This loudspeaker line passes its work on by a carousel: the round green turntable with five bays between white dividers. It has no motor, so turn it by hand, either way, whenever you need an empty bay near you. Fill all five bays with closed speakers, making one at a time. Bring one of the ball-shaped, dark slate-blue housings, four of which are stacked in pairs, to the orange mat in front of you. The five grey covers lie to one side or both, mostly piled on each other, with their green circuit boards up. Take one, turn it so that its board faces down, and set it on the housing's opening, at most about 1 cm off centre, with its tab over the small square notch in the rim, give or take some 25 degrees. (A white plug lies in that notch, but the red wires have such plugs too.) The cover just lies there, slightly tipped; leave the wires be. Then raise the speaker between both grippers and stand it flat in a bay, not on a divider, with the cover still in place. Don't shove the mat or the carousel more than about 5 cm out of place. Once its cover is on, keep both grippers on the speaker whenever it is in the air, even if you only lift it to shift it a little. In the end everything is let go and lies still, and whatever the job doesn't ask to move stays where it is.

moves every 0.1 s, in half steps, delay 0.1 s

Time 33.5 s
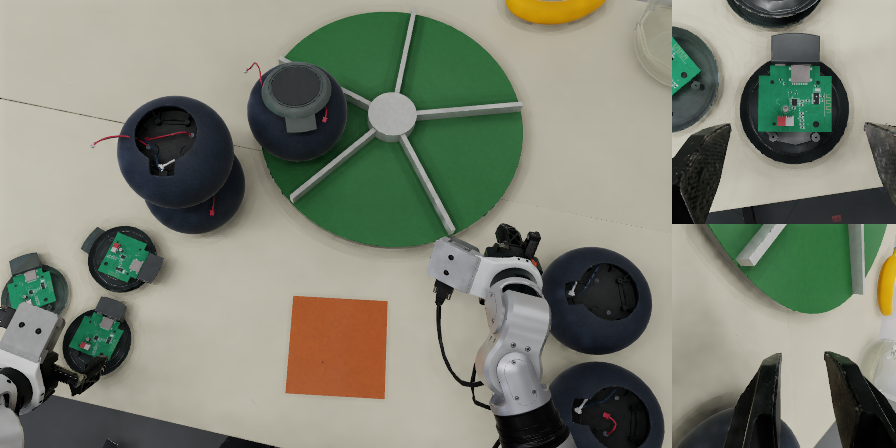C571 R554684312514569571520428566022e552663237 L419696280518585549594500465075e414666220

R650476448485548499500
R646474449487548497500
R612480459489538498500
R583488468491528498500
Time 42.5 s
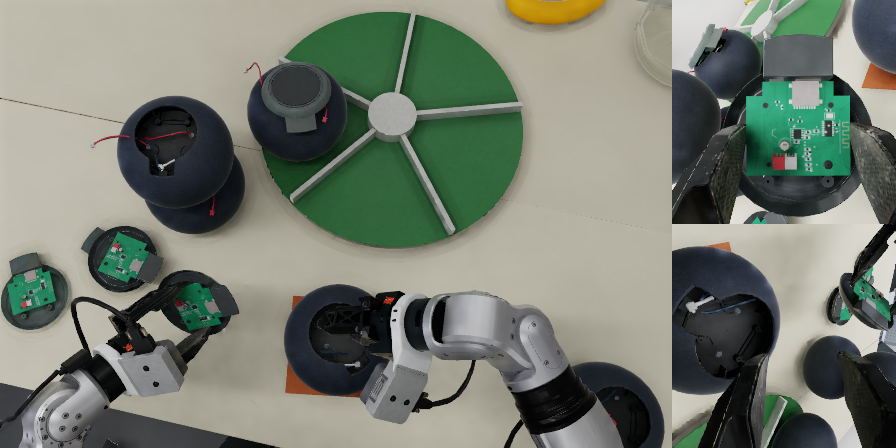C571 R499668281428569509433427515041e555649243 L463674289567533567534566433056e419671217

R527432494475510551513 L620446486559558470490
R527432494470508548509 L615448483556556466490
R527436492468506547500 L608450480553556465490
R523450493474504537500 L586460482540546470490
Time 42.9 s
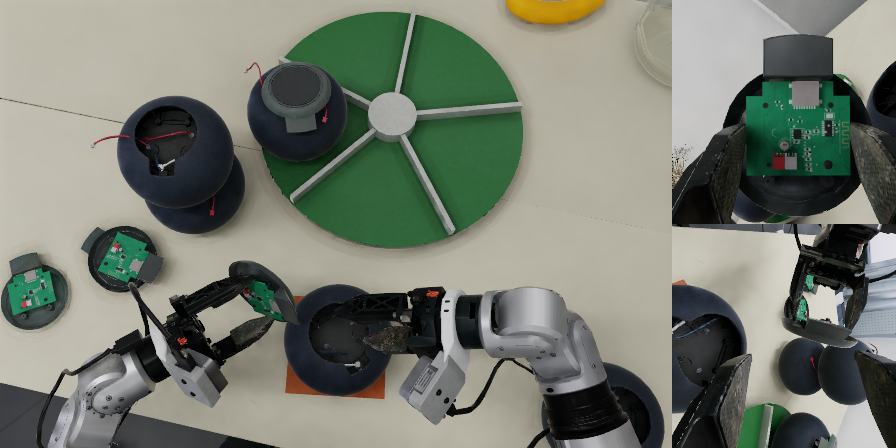C571 R503657279411546504458415531058e558648239 L483664288588497547529582451056e425677227

R519464493478504528500e510486489 L564472483529536477490
R512480497487502513500e507486494 L536488487514520489490
R506492501493502506500 L519494491507510494490
L507496494
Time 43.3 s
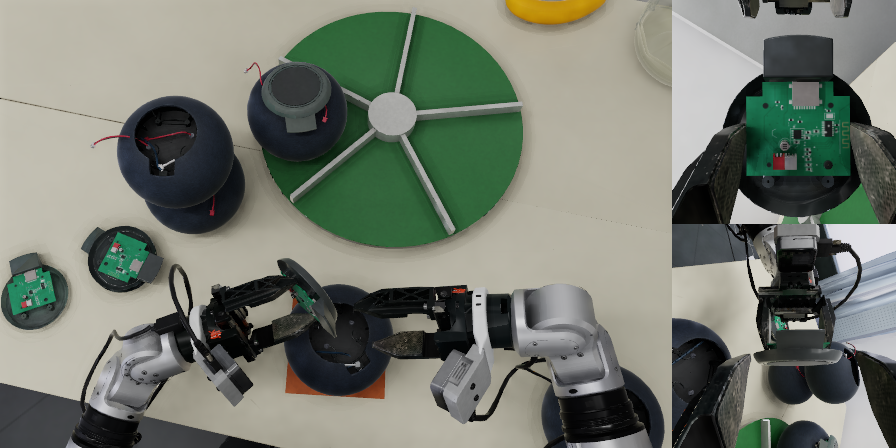C571 R505651278406533502471414541059e559647238 L492660287594480528531586459056e431680236

L505492495
L505492497
L505492497
L503492497
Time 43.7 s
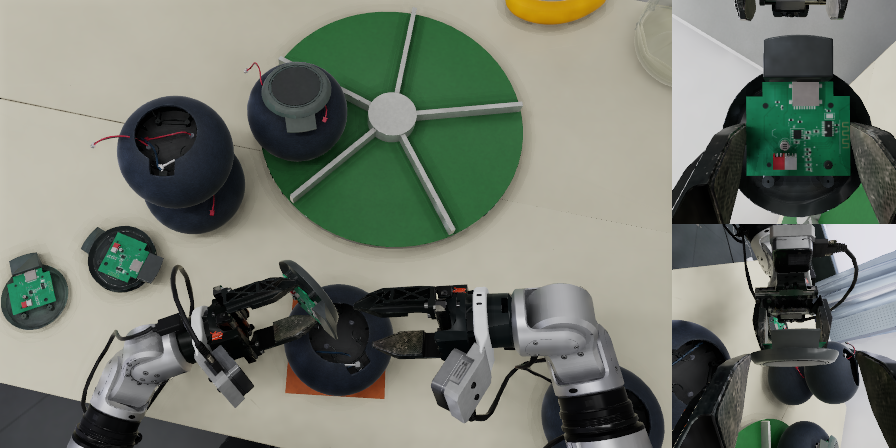C571 R506651279405532502471414541059e559647238 L493660286594480527531586459056e431680236

L501494498
L501496498
hold
hold
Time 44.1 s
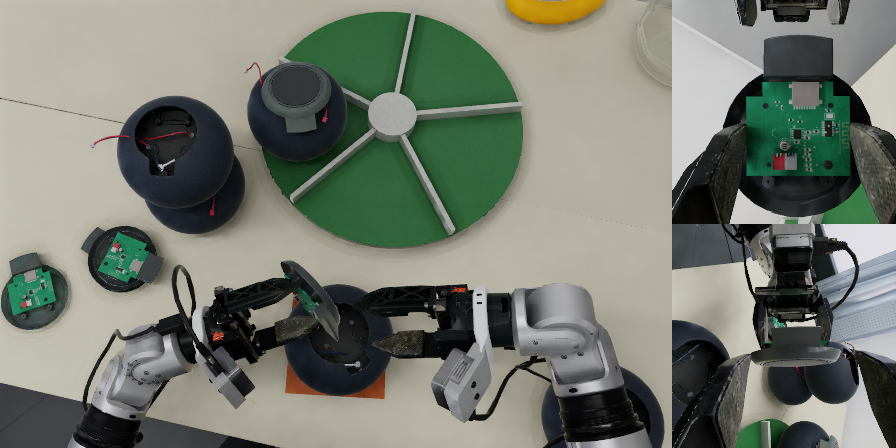C571 R505651279405532502471414542059e559647238 L493659286594479527531586459055e431680236

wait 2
R487506499
R474512496498498499500
R478516495
R478518493
R478514495
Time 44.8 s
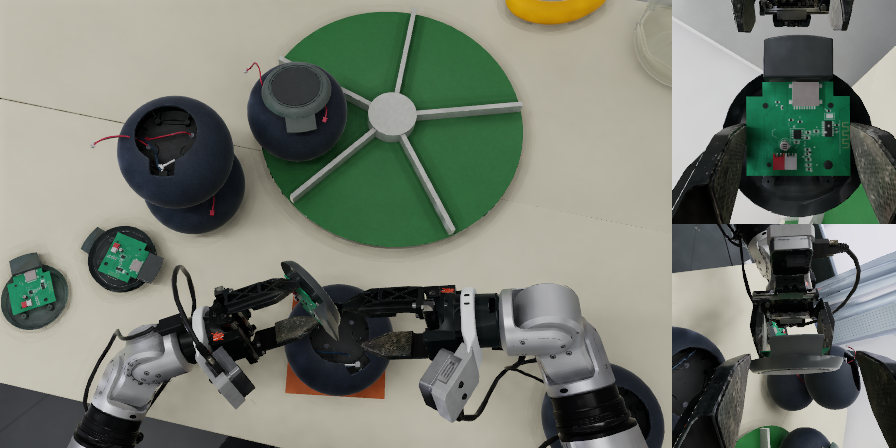C571 R503651278405531501472414542059e559648239 L493659286594479526531586459055e431680236

R476516493500498500500
R483514496
R485512497
R485512495
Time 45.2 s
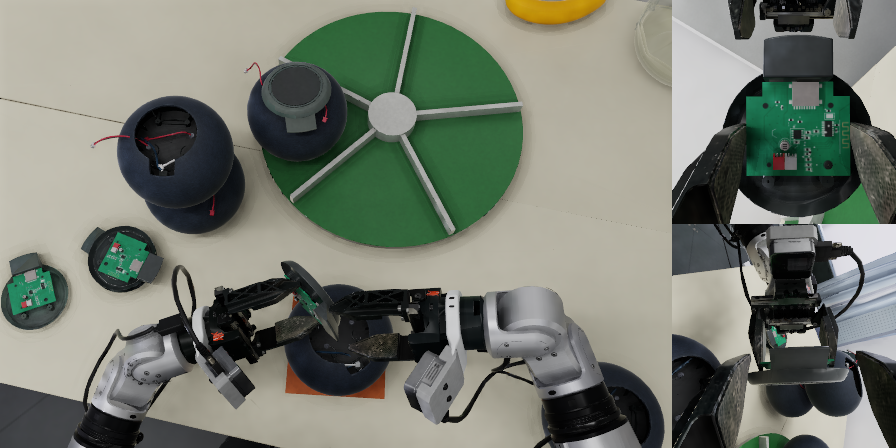C571 R499653278405531501473413542059e558649239 L493659286594479526531586459055e431680236

R482512494
R482514494500498498500
R485512495
R491510496
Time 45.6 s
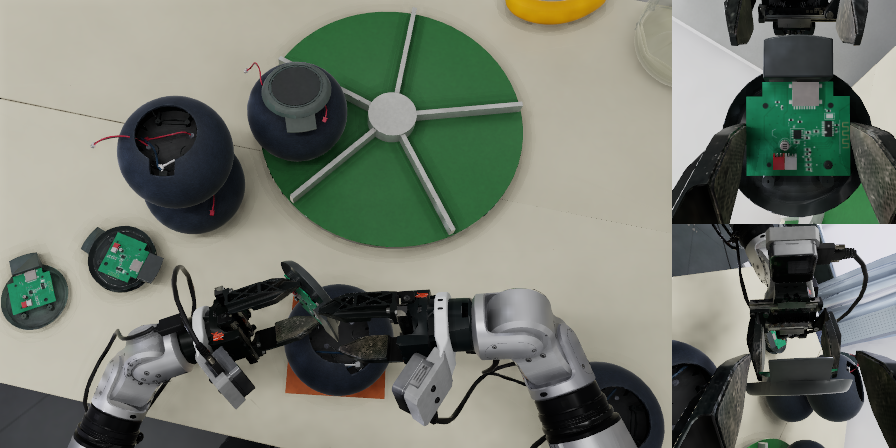C571 R497654278405530501473413542059e558649239 L493659286594479526531586459055e431680236

R497508497
R498508499500498498460
R500508498500498498460
R500508498500498498474
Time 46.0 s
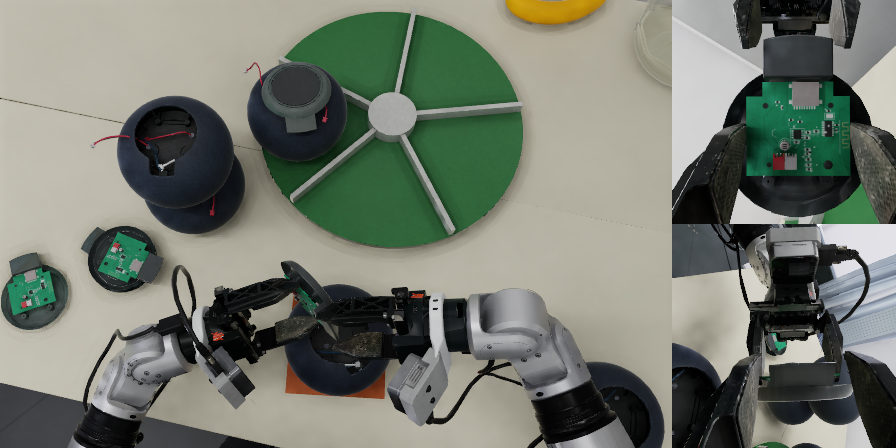C571 R496654278405530500472413542042e558650239 L493659286594479527531586459055e431680236

R500506498500500498483
R500506498500500498483
R500504498500500498483
hold
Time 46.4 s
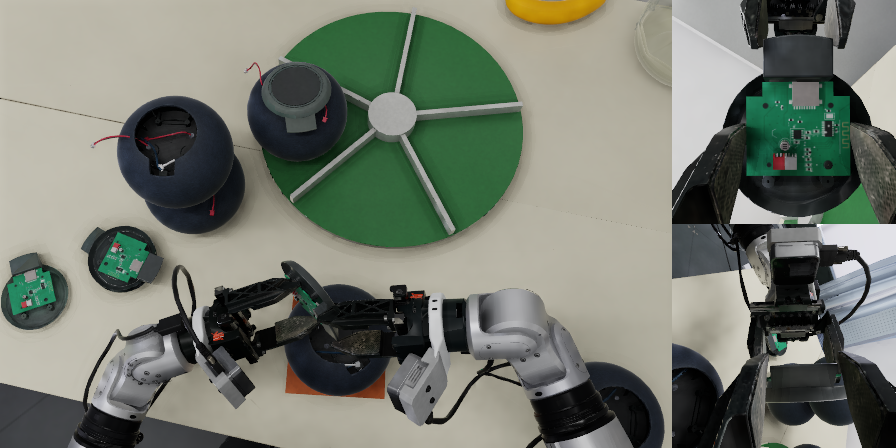C571 R496654278405530500473413542038e558650239 L493660286594479527531586459055e431680236

hold
hold
hold
L500498500500500500521
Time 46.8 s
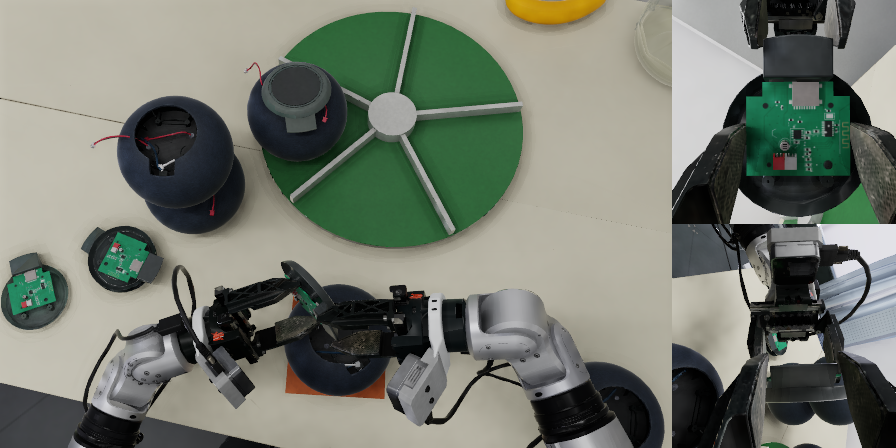C571 R496654278405530500473413542038e558650239 L493660286594479527531586459055e431680236

L500498500500500500521
L500498500500500500516
R500492502
R500492502 L500504502
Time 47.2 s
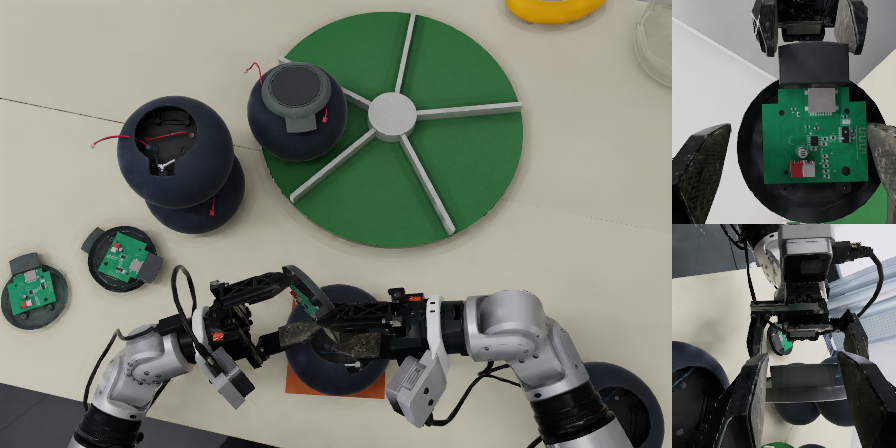C571 R496656277406533499470414542038e558650239 L493659286594478526531586459075e431680237

R500492502 L500504502
R500494502 L500504502
R509496510 L472510494
R519498520 L445514486
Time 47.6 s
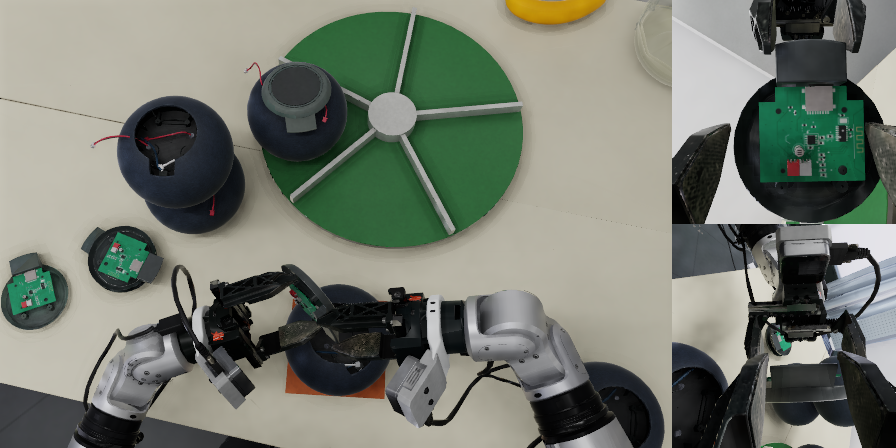C571 R496655277405532499471414542038e558650239 L493659286594478526531586459075e431680236

R522512515522502489490 L445528493496492509495
R517524504544502477490 L460536503494484518495
R515540494566502460490 L475550514492476529491
R512546491573498452490 L479560517494474534494
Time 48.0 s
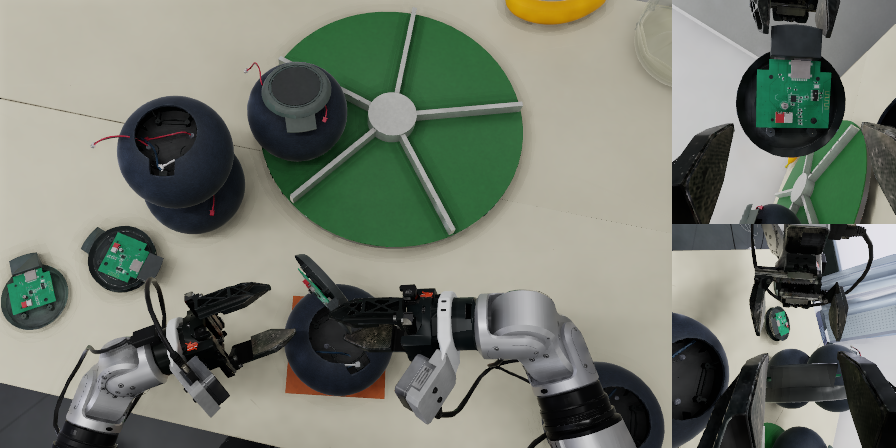C571 R499657279408538506466411530038e558650239 L485665285594485532528586457070e427678231

R514548490575496445490 L482564521494474536491
R512546491574494441490 L482564521494474536493
R515546492574490437490 L482564519496474536490
R515544494569490434490 L481566517496474536493
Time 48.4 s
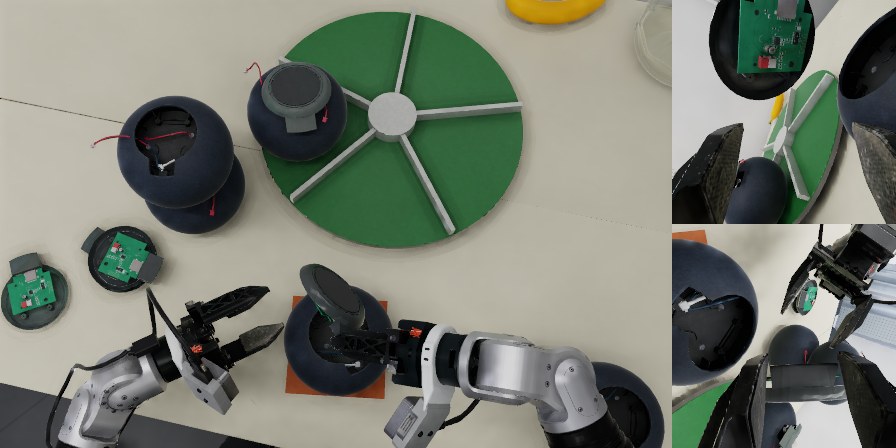C571 R501666276422558522439421492038e561651234 L483675288589506546517589457059e426678226

R519546495564488431490 L481568517496474536491
R521548493561486430490 L481568517498474535494
R521548493557484427490 L484568512498478535491
R520548491553482428490 L486568511500480535493
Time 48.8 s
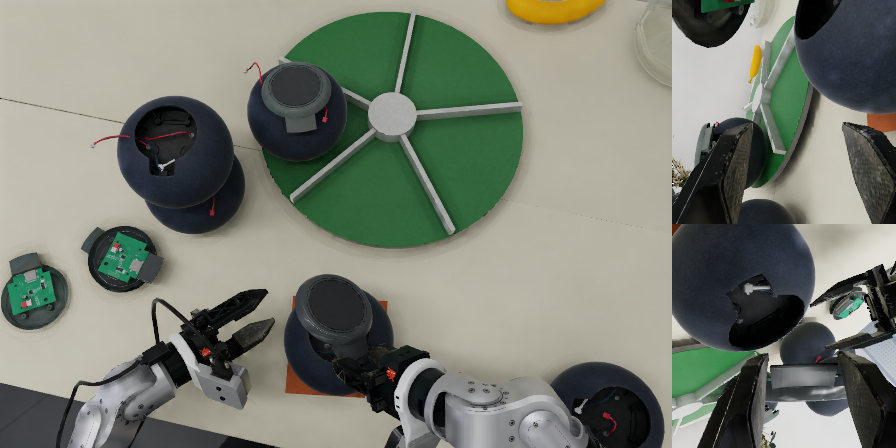C571 R503673274445573540418459462038e561652232 L480686290578524558505590456048e428679223

R517540492539486441490 L489554507500484527494
R515530494528490454490 L491542504501488520500
R510516500516496474490 L494524501499494513500
R507510503507498486490 L498514499499498506500
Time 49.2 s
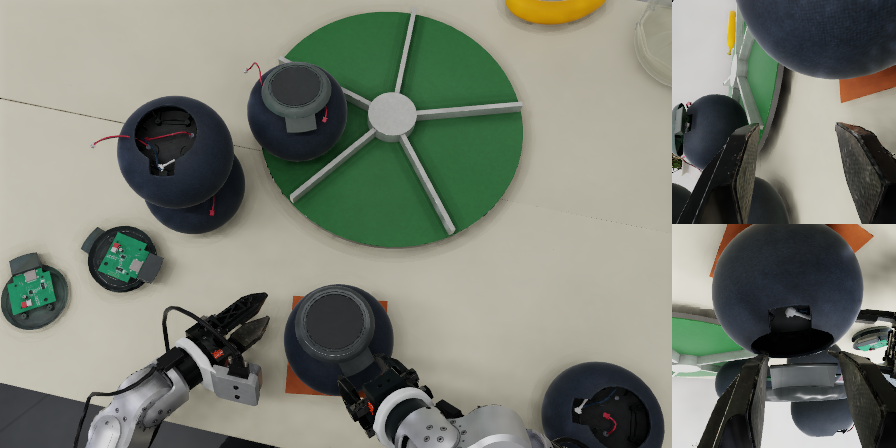C571 R505679272464577552415495448038e560653233 L478694292568534564496590456042e430680221

R505506503 L499508496
R503504505 L501506496
R503504505 L501504496
R503502505 L501504496
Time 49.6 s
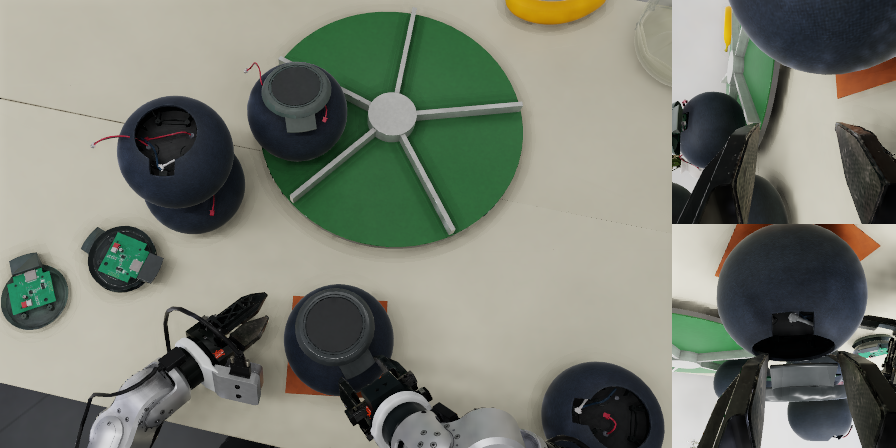C571 R505679272466578552415498447038e560653234 L478695292567536565495590456041e430681221

R505502505 L500504498
R503502503
hold
hold
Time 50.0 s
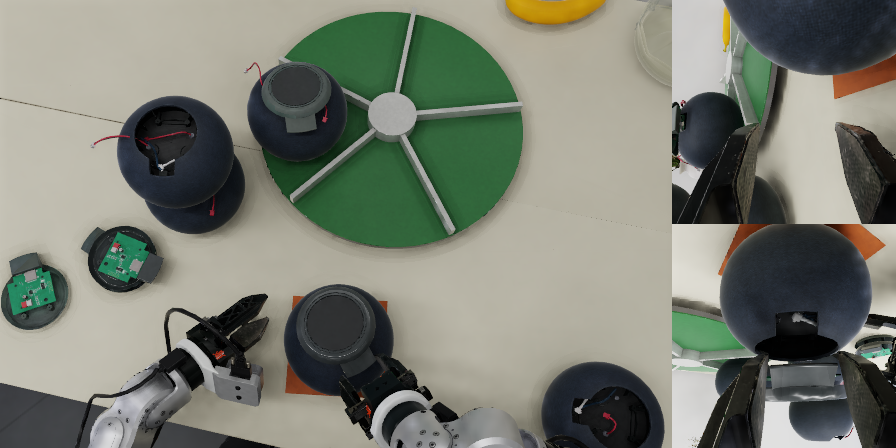C571 R506679272467578553415500447038e560653234 L478696292567536565495590456041e430680220

hold
hold
R502512500
R504526499
R506534501
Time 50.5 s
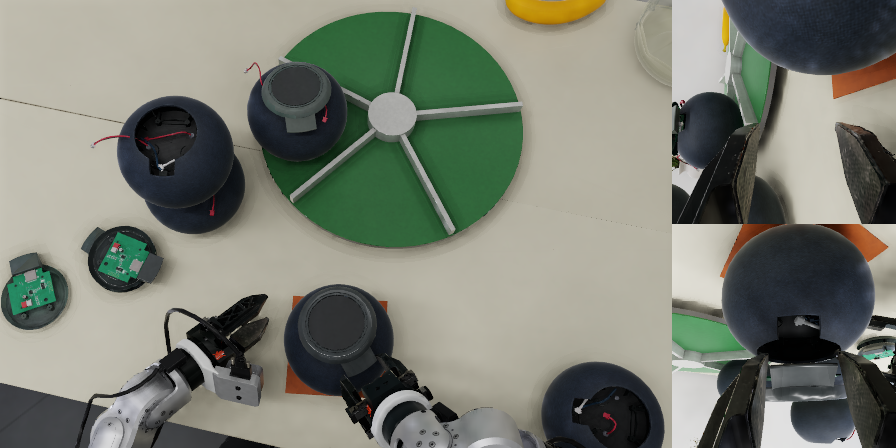C571 R506681272467578553415500448038e560654233 L478696292567536565495590456041e430680220

R507532504
R505518505
R505506505
R502502500502498500519
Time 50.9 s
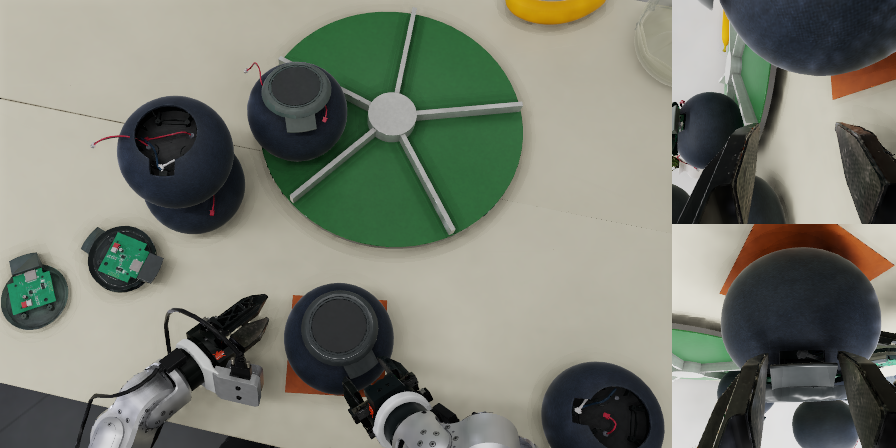C571 R507686272467578554415500448038e559658230 L478696292567536565495590456041e430680220

R502502500500498500519
R502502500500500500514
hold
hold
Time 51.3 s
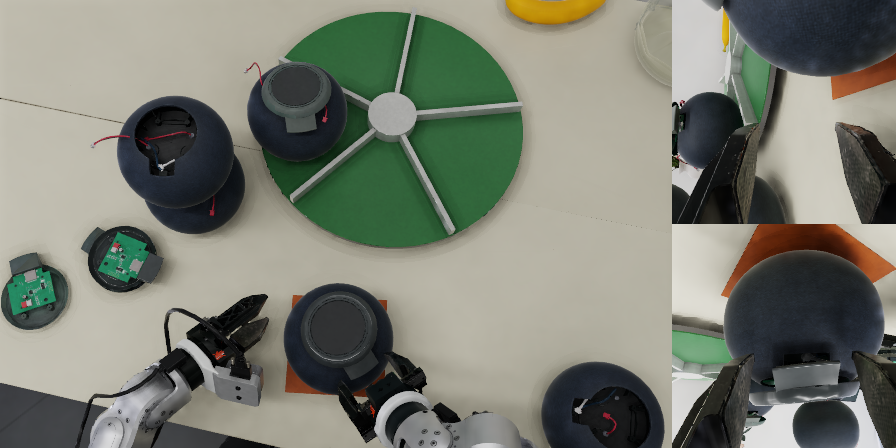C571 R507686272467578554415500448055e559658230 L478696292567536565495590456041e430680220

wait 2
R509476486
R518454471
R521440460499502504500
R517440461496506509500 L502500500
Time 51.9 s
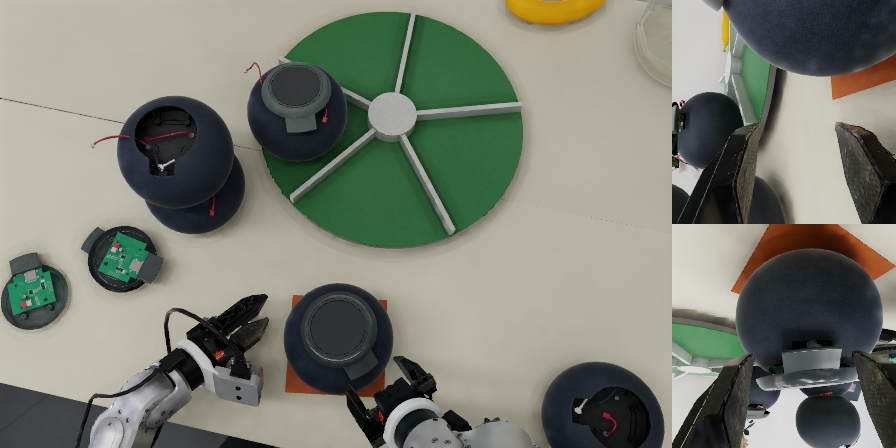C571 R510682270468578554414501449055e562655227 L478696292567536565495590456041e430681220

R520464487494528526500e512494456 L504502499502498501500
R523488511489550542500e500532449 L504504499
R526504531490564554500 L506504499504496501500
R534504541495568555500 L506504499504498501500
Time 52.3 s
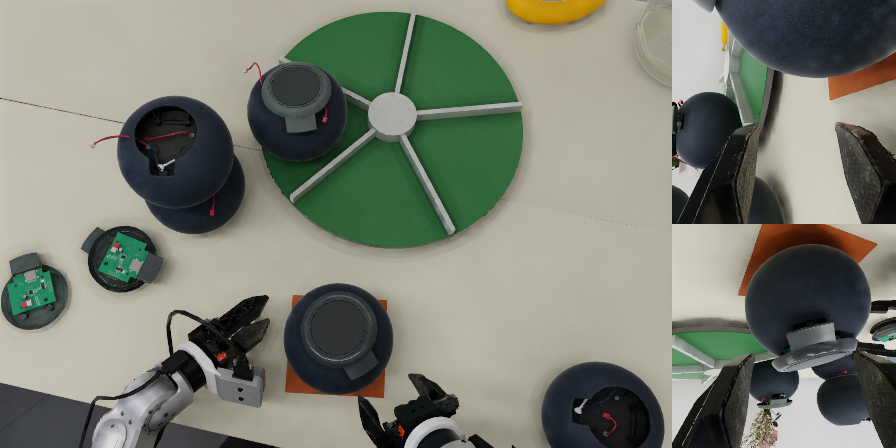C571 R513678267466575556408484466055e564654219 L478697292567536565494590456041e431681220

R535510543499568556500 L506504499505496503500
R534514541499566558500 L506504501505498503500
R532520538500564562495 L506504501505496503500
R531528534500562562495 L508504498
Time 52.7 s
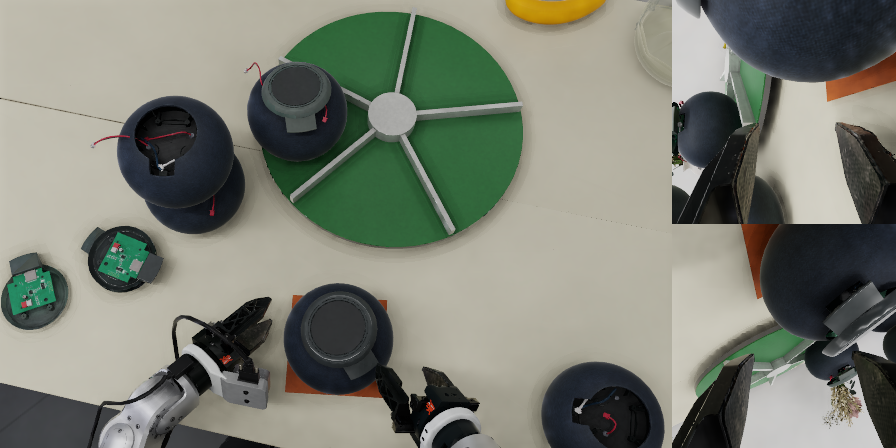C571 R518681273466566567413450505054e558665209 L479698291565535567493591459041e432681219

R526534531501558564492 L508506498504496501500
R521540530501556566495 L508504498
R516546525502552567493e417548462 L506506499505498503500
R511552522502550569495 L506508499505498503500
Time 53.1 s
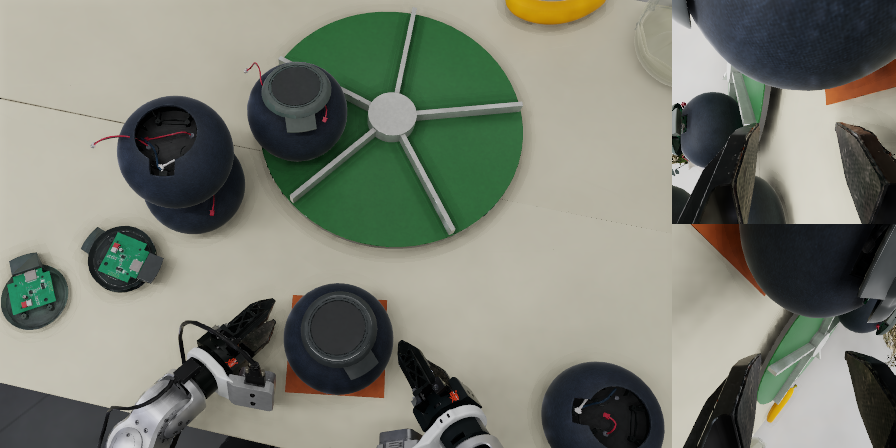C571 R522687278468552579447421531045e547675200 L480698291564534569493592461041e434682218

R502556518504544569500 L505508497505496503500
R498560517506542568500 L507506496
R490550511505530554500 L506504499
R487538505503520540500 L506502499504498499500
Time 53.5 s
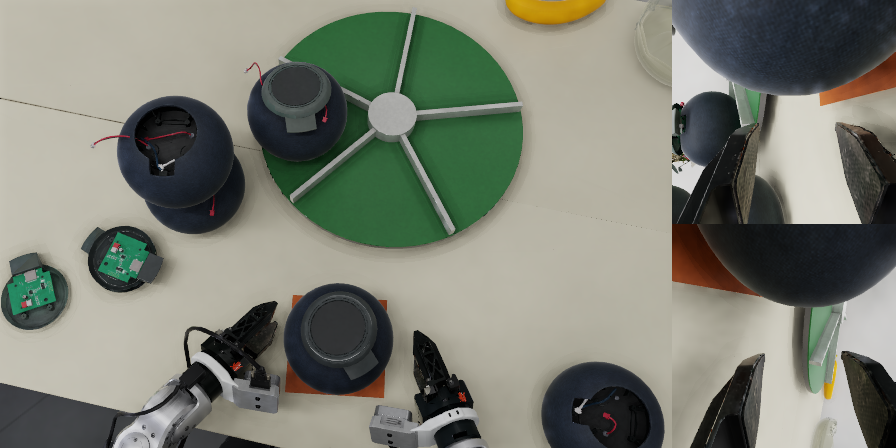C571 R524697282474538589493407537042e533680196 L481700291562534571492592463041e435682217

R486518501501508522500 L504500499
R484508500501502512500
R483500498501498506500
R483496498501496506500
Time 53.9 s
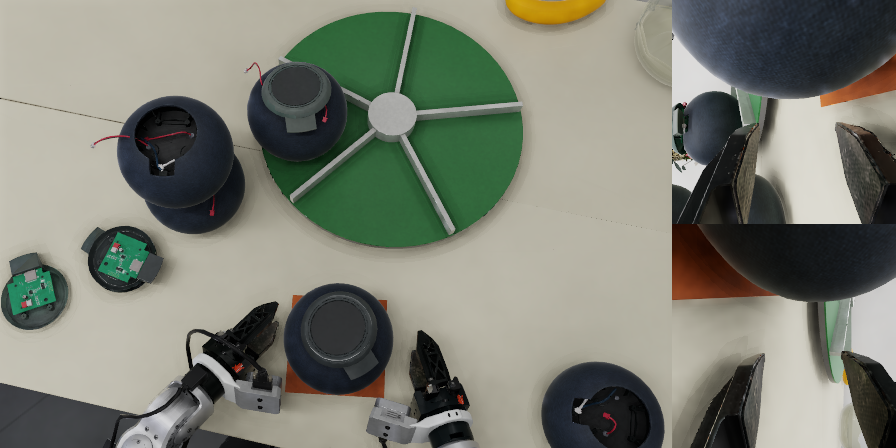C571 R525701282478535591506407537042e530681196 L481700291561533572492593464041e435682216

R483496498501496506500
R483498498501496504500
R485498497
R489496498
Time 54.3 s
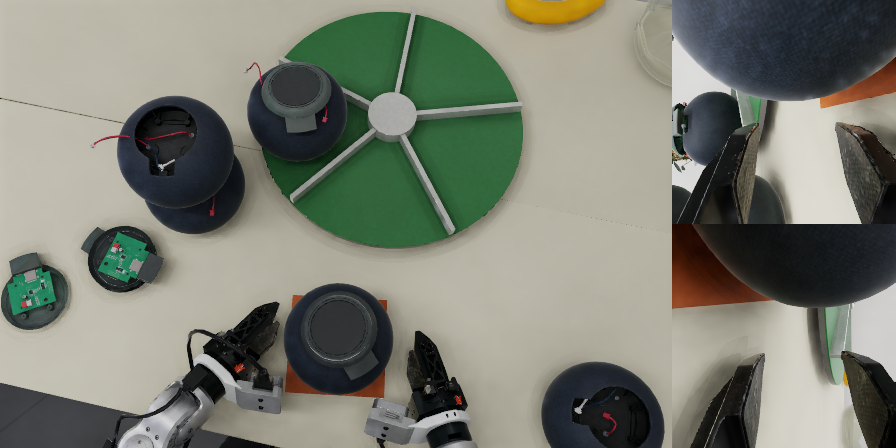C571 R524701282477534591507407537042e529681195 L481700291561533572492593464041e435682216

R494496499
R498496500
hold
hold
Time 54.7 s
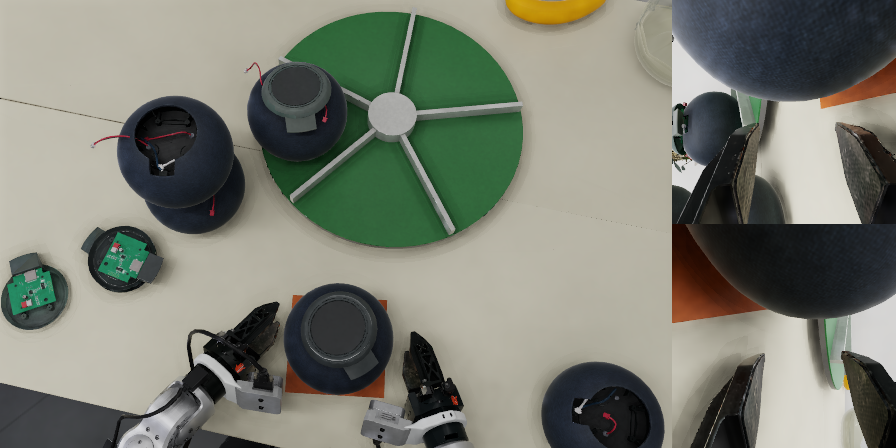C571 R523701282476534591507407536042e529681195 L481700291561533572493593464041e435682216

R486498503 L512500497
R474496504 L523498494
R464498504 L531498491
R462500505 L533498490
R460500505500500498500 L533498490
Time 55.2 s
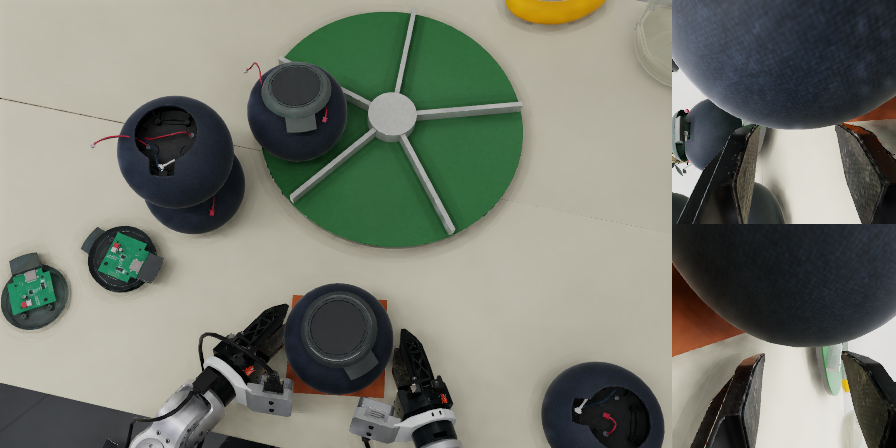C571 R519699283476533591509407536042e526682196 L485699290561532572493593464041e438683216

R458500506 L535498490
R464502502 L532498488499506502500
R465502498498490499500 L529500485498510500500
R464488496498486500500 L529486483498514499500
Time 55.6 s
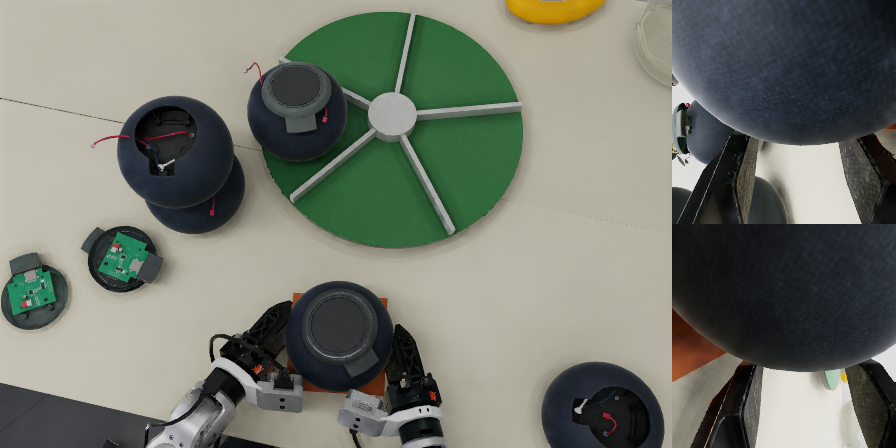C571 R518699284482532593510407535042e522682196 L485699291556533576494593464041e440683215

R466474496498486500500 L529474483500514498500
R466452496500486500500 L529450483500514498500
R465432498505486503500 L529430485503514495500
R466426502507488504500 L530424487504512493500
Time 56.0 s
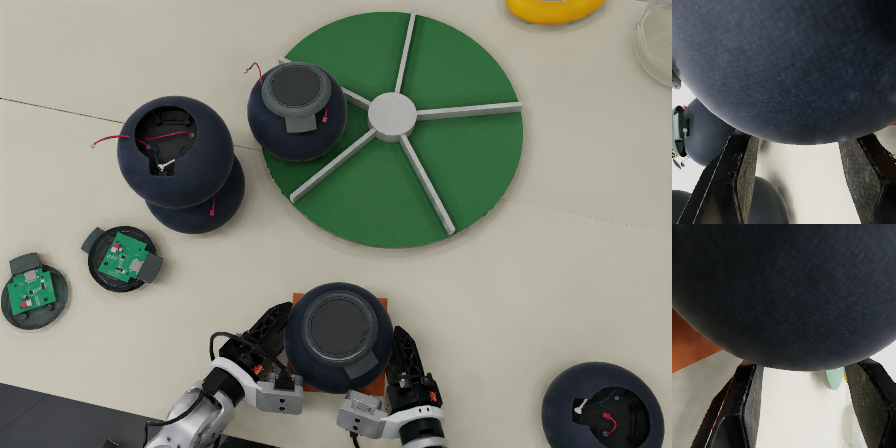C571 R518697283482537591508408539042e522682196 L485697290555537575491592461041e440683215

R466432502507488504500 L530430489504512493500
R468450504507486504500 L530450489504512493500
R468466504507486504500 L530466489506514490500
R466480502507486503500 L530478487504514491500
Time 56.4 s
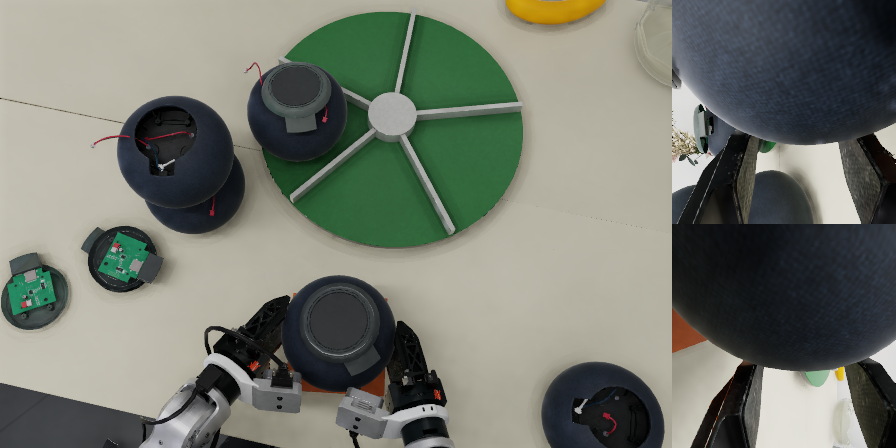C571 R517689283482537591509408539042e521683197 L485689290555537575491592461041e441684216

R467482502507488503500 L532480486504514493500
R467482502509488502500 L532482488506514492500
R467482502509488502500 L532482488506514492500
R468482504509486502500 L532482488506514492500
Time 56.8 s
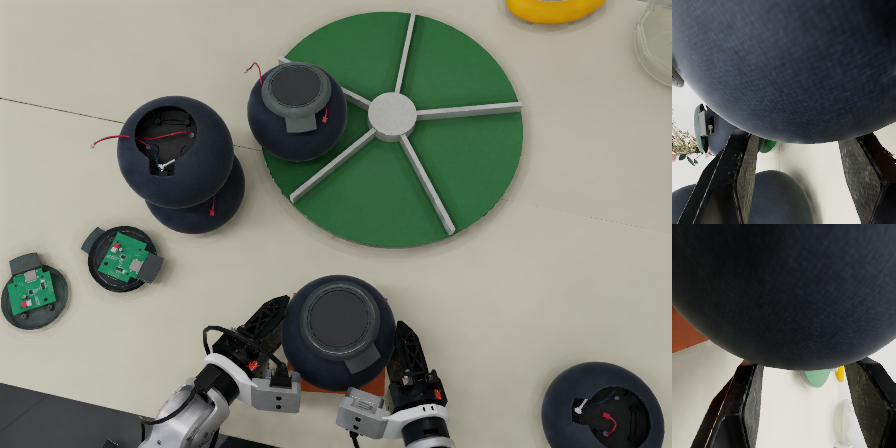C571 R517689283482537591509408539042e521683197 L485689290555537575491592461041e441684216

R468484504507486503500 L530484487505514495500
R467484502507486503500 L530484487504512493500
R466484502507486503500 L530484487504512493500
R467484502507486503500 L530482487505514495500
R467484502507486503500 L532482488505514495500
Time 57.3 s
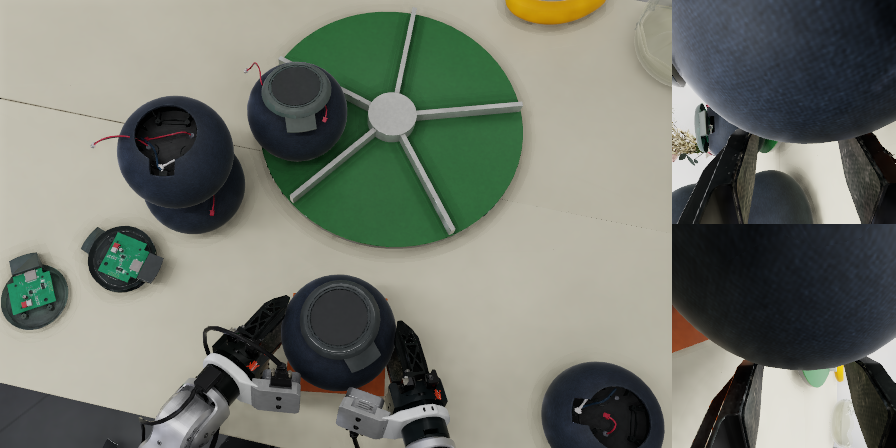C571 R517689283482537591509408539042e522683197 L485689290555537575492592461041e441684216

R468484504507486503500 L530482489505514495500
R468484504507486503500 L530482489504514493500
R468484504507488503500 L530482489506512492500
R467484502507488503500 L530482489504512493500
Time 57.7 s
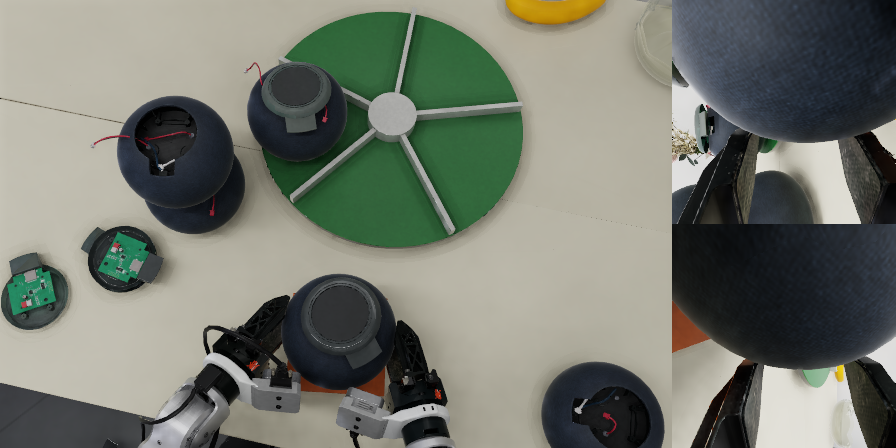C571 R517689283482537591509408539042e522683197 L485689290555537575491592461041e441684216

R467484502507488503500 L530482487504512493500
R467484502507486503500 L532484486505514495500
R471482517509486502500 L535480502507514494500
R475480533509488502500 L539480517506514492500
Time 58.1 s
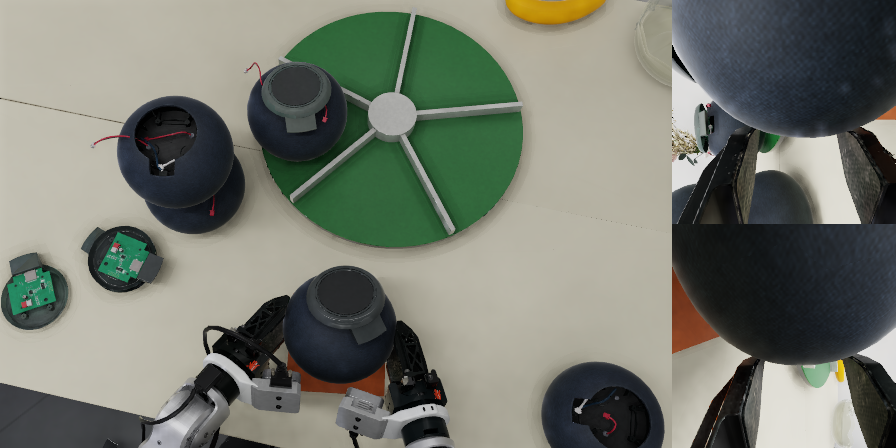C571 R517689283482537591509408539042e522683198 L485688290555537575492592461041e441684217

R482482564507488503500 L546482549504514493500
R487486583505488503500 L551486566503514493500
R493488600505486505500 L553486586503512495500
R494492606503486505500 L554492590501514496500
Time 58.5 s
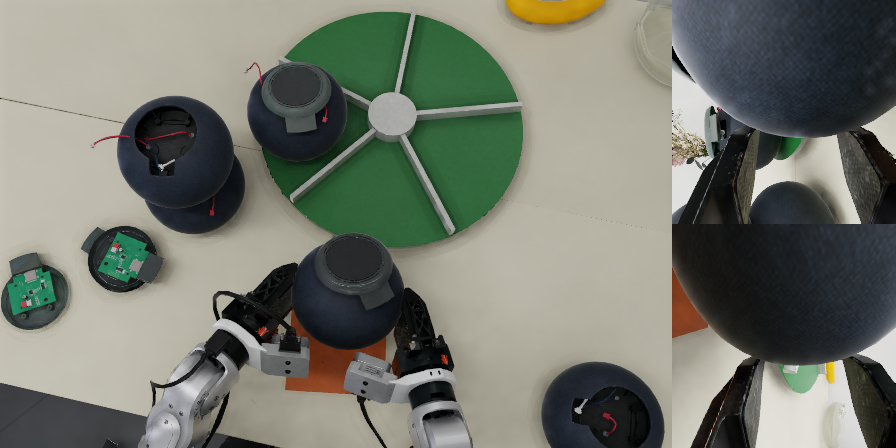C571 R520686295483535592509407536042e525684209 L488686302556534576492593464041e443685229

R495492610503488503500 L558492595499514496500
R496490612503488503500 L556490598501512494500
R496488614503488503500 L556488598501512494500
R496488614503488503500 L556488598501512494500
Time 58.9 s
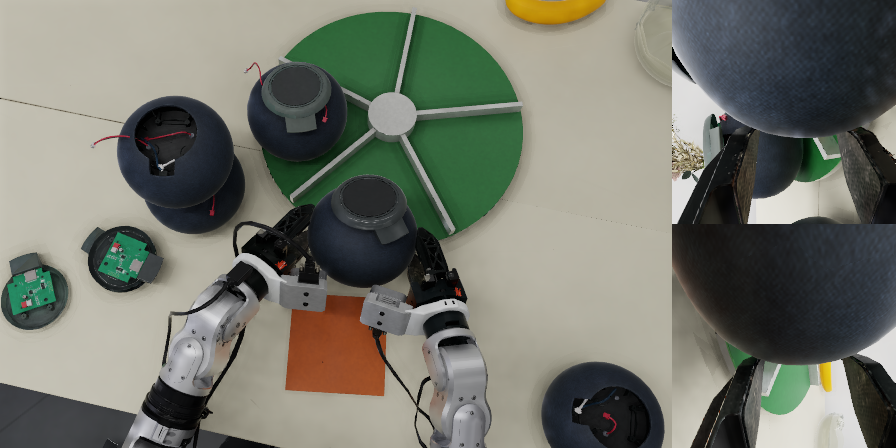C571 R525686314482535592509408537042e530681227 L493686321556535575492592463041e448681247

R493488598505488505500 L552488582503512493500
R488490581505490505500 L549490567503512493500
R481504548505490505500 L541504533503512493500
R475512524505490503500 L535512510503512495500
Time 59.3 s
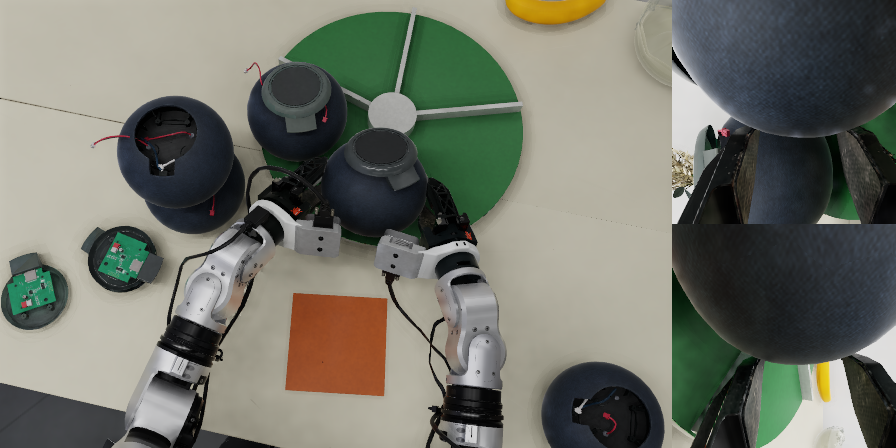C571 R529688329482536591509408538042e533673241 L497688336556536575491592462041e452673260

R472516511507490503500 L532516496505512495500
R471526507504490501500 L531526493501512498500
R470520505500488498500 L528524489498512500500
R469514501497488497500 L529520483497512503500
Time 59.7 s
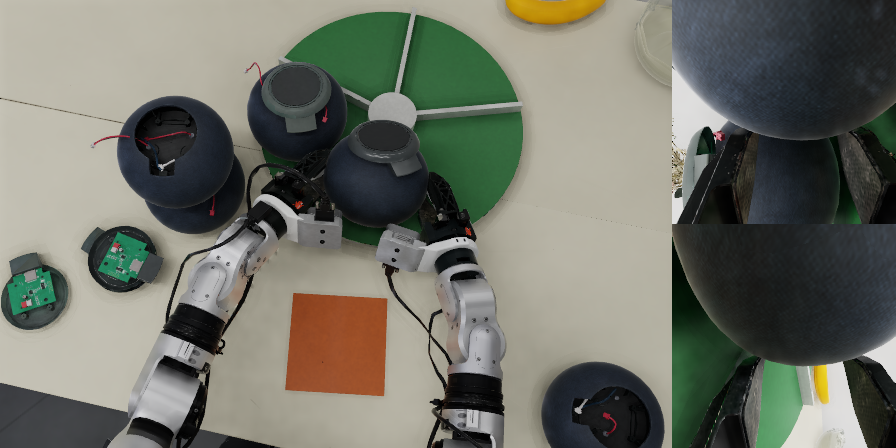C571 R529690332482529594512406532042e534671244 L497689339557529577496594467042e453671263

R491510496495488495500 L509514486495512503500
R513508493493488497500 L490512492493512504500
R521496475493490497500 L473500482493512504500
R532478462496494501500 L457484473494506501500
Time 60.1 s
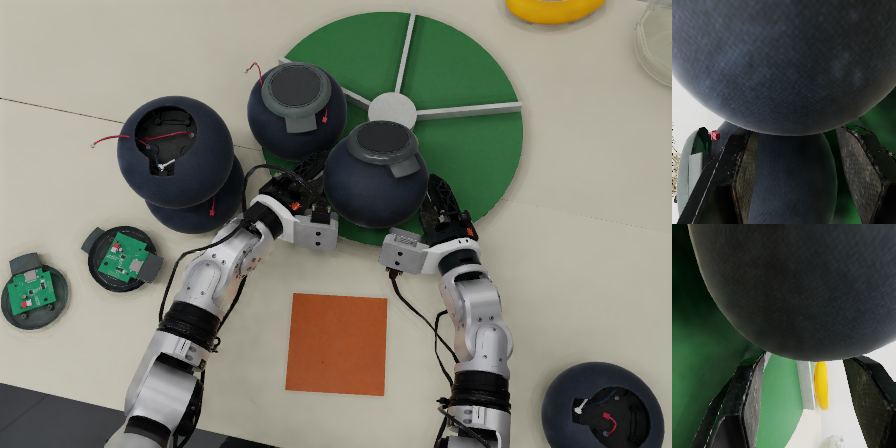C571 R530692331477533592509407535042e535671243 L496692338560532573492594465042e452671262

R533444455 L452446472
R533430457508500498500 L457426473507500494500
R516444474508500498500 L474440486505500497500
R513458493508502498500 L489456498505500497500
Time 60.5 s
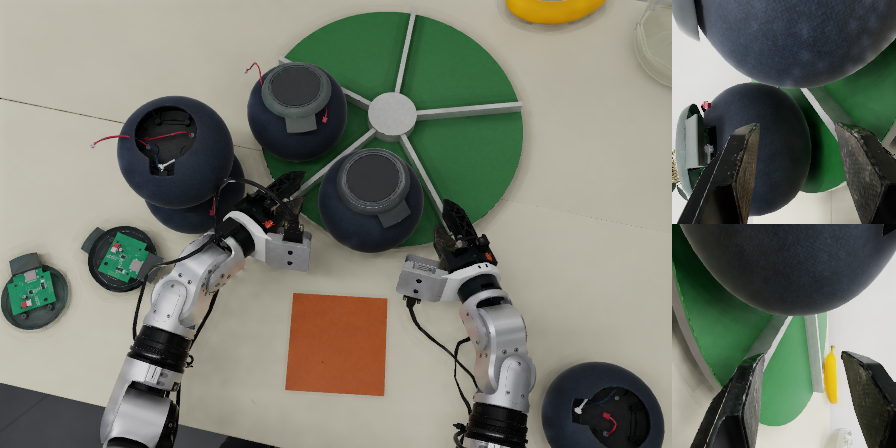C571 R534689322475535590508408538042e538675236 L489689331561535571491592462041e445675257

R507476504 L498474509
R509486504 L496480509
R508488506 L496482509
R507488504 L496482509
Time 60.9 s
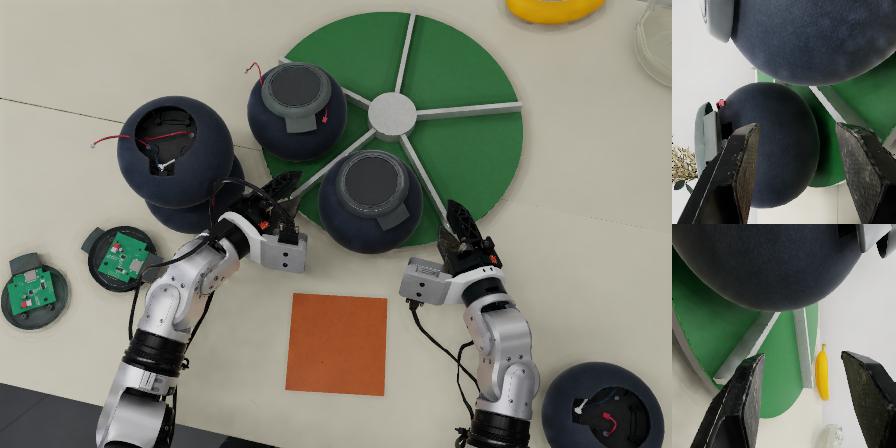C571 R534687321476533591508407536042e538676235 L488687331562534571491593463041e444676256

R505490505 L496486507
R503492503 L497492505
R503494503 L499496502
hold
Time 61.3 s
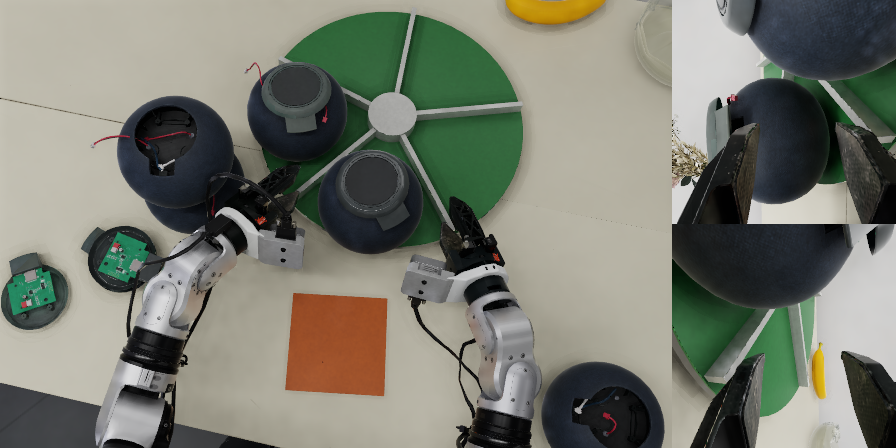C571 R535685321476532592508407535042e538676235 L488685332561533572492593464041e444675257

hold
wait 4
R508508506494500499495 L487486480507516504500
R515518513489502498495 L477472462514530509500
R527534520484508494472 L456444436521552511500
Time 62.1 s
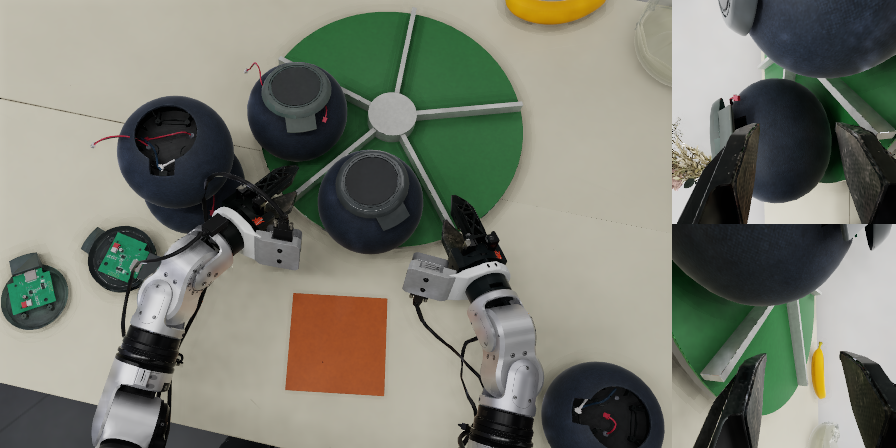C571 R536685322476534591508407536039e539675236 L486684330564533570488594467041e441674257

R533544525483512490475 L450424421521570509500
R538550522487520480473 L439408416514576507500
R539554517492526475485 L438406414505574505500
R527550510497522478500 L454430435498552500500
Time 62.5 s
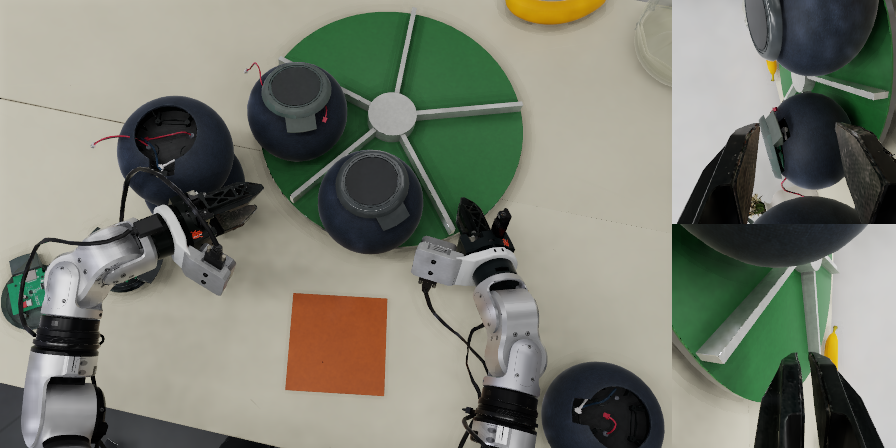C571 R541691326486541590506410542001e539671240 L476671319583533545471594486041e428664259

R514546509500514482500 L469460454494532499500
R507546511501506487500 L486490477493514497500
R499550513500502492500 L492496492
R496540507 L496502499
